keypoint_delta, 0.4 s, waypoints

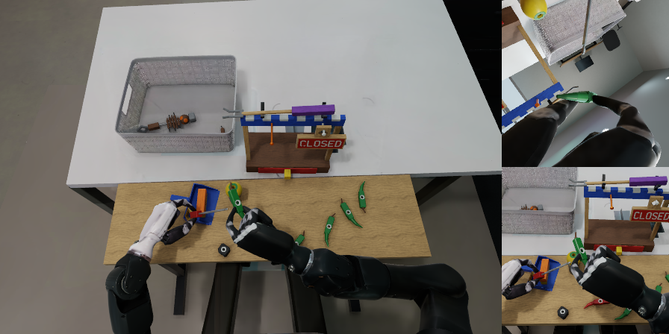R -51 625 222, -45 21 87, -81 -51 -29, 14, tips 2 94 165, 2 130 184, -10 96 122, -27 101 119, -48 106 117. L -175 773 261, 74 60 30, -11 -33 94, 15, tips -4 106 163, -3 143 171, 7 109 114, 24 112 115, 42 111 114. Camera 862, -4 89 45, 100 4 0

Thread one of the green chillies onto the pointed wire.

R499501498488492495512507503t500500500i500500500r500500500 L508504494510486497509476526t500500500i500500500
